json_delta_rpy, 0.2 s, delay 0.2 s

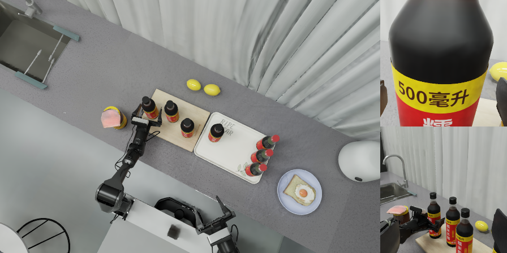R 195 -62 432, 64 77 0, 77 -64 -2, 80. L 478 350 129, 96 20 -17, 21 -98 0, 99. Camera 228 19 1418, 19 9 -98, 43 -90 0

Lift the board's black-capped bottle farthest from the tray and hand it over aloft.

{"right": {"position": {"x": -0.4, "y": 0.6, "z": -0.2}, "grip": 0.80}, "left": {"position": {"x": -0.3, "y": 3.0, "z": 8.4}, "rotation": {"roll": 0.6, "pitch": -1.2, "yaw": 0.4}, "grip": 0.42}}
